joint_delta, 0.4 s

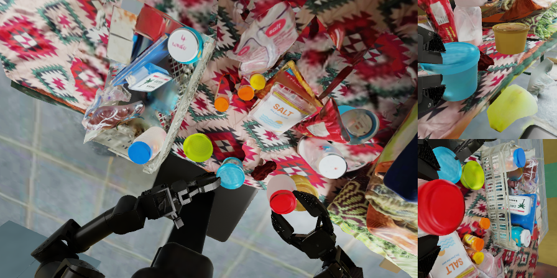R joints 67 -73 -46 -137 -46 11 39, 294 -174 234, 22 81 -54, 97 -26 0, 73. L joints 49 33 -16 -135 -90 -19 -15, 180 9 88, 50 -70 -51, -29 42 -86, 15. Camera 610 91 797, -39 0 -92, 37 -91 -16

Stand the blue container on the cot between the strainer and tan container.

R500500500500500500500458 L496494495510493503508517
